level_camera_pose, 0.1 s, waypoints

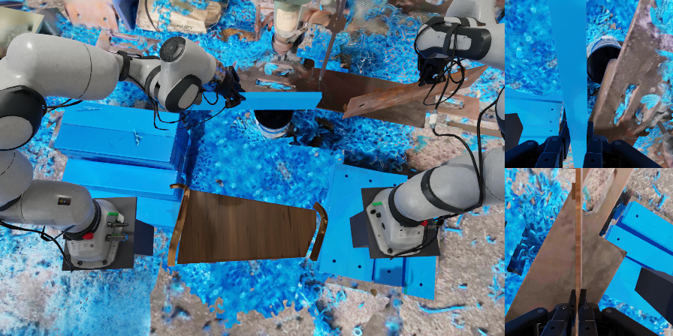R 563 1023 596, 4 99 -15, 28 -16 -95, 6. L -37 1005 540, 43 89 14, -3 -14 99, 22. Camera 1163, 0 96 28, 100 0 0
R641756399504599485528484405006 L491751385543589514497486599022

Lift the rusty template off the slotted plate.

R641754399504599484528484405000 L491752384543589516498483598000
